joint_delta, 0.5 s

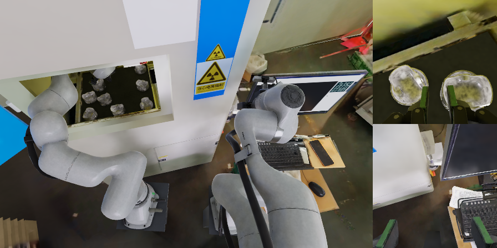R joints -2 -63 -7 -162 -3 127 -6, 349 -279 626, 46 1 -89, 3 -100 0, 86. L joints -101 -67 97 -103 108 88 -107, 619 590 436, 5 66 -75, 100 -8 0, 22. Camera -154 7 1365, 48 0 -88, 5 -100 2

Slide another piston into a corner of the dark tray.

L462486509555485479521499
